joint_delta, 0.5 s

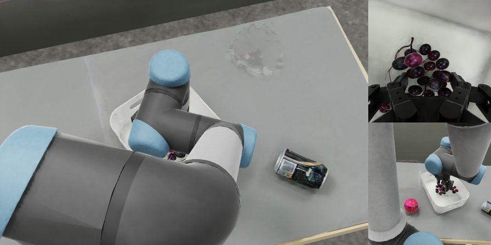R joints -226 -82 133 -142 -90 -158, 381 -195 49, 1 0 -100, 92 38 1, 68. Camera -56 24 1050, 40 -23 -89, -50 -87 0

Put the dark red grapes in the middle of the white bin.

R500515505483500501460
